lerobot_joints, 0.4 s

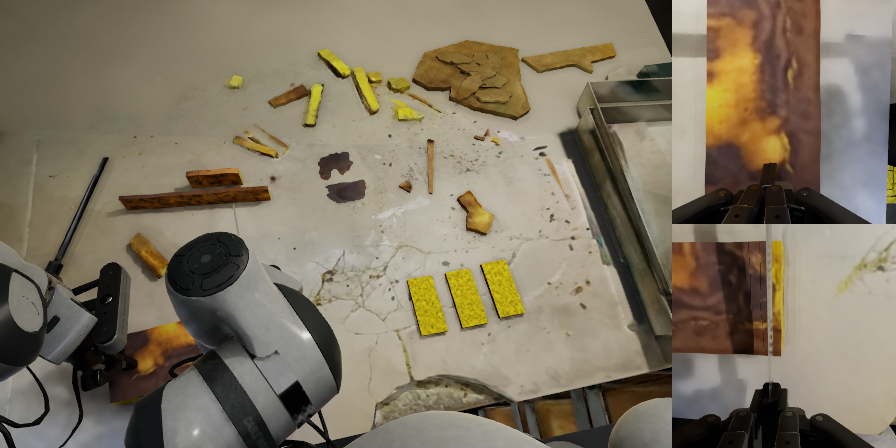R joints -60 -19 119 -136 39 136 24, 241 114 87, -14 3 -99, 7 -100 -5, 17. L joints 20 -3 -11 -159 -14 140 106, 308 324 57, -23 -19 -95, -97 -6 25, 0. Camera 147 21 772, 43 -8 -90, -19 -98 0
{"right_j1.pos": -60.4, "right_j2.pos": -19.2, "right_j3.pos": 118.5, "right_j4.pos": -136.0, "right_j5.pos": 38.5, "right_j6.pos": 135.6, "right_j7.pos": 24.4, "right_grip.pos": 19, "left_j1.pos": 19.7, "left_j2.pos": -3.3, "left_j3.pos": -11.4, "left_j4.pos": -159.3, "left_j5.pos": -14.3, "left_j6.pos": 140.3, "left_j7.pos": 105.7, "left_grip.pos": 1}

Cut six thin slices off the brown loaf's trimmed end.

{"right_j1.pos": -64.9, "right_j2.pos": -26.0, "right_j3.pos": 123.5, "right_j4.pos": -132.8, "right_j5.pos": 42.2, "right_j6.pos": 134.4, "right_j7.pos": 22.0, "right_grip.pos": 0, "left_j1.pos": 19.4, "left_j2.pos": 0.2, "left_j3.pos": -11.4, "left_j4.pos": -157.5, "left_j5.pos": -16.6, "left_j6.pos": 141.9, "left_j7.pos": 107.2, "left_grip.pos": 0}
